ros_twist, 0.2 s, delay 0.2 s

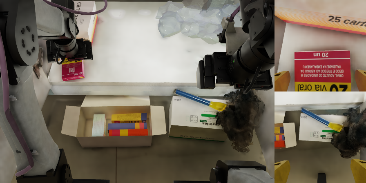R 213 -182 315, 34 1 -94, 0 -100 -1, 77. L 431 236 166, 44 18 -88, 20 -98 -10, 82. Camera -89 3 711, 57 2 -82, 2 -100 -1

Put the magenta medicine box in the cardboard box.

right_twist: {linear: {x: 0.000, y: 0.000, z: 0.000}, angular: {x: 0.00, y: 0.00, z: 0.00}}
right_gripper: {position: 0.077}
left_twist: {linear: {x: 0.002, y: 0.001, z: 0.000}, angular: {x: 0.00, y: 0.00, z: 0.00}}
left_gripper: {position: 0.082}
